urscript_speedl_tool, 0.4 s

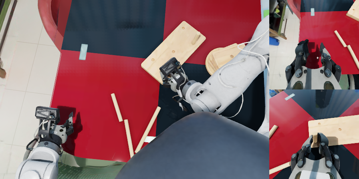R 118 936 336, -57 52 64, 75 1 66, 15. L -255 867 144, 10 57 82, 99 0 -12, 35. Camera 997, 0 96 27, 100 0 0

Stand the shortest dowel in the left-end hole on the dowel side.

speedl(in_tool([-0.012, -0.001, -0.003, 0.00, 0.25, 0.01]), a=5) # right
rq_move(255) # right
speedl(in_tool([0.000, 0.000, 0.000, 0.00, 0.00, 0.00]), a=5) # left
rq_move(179) # left
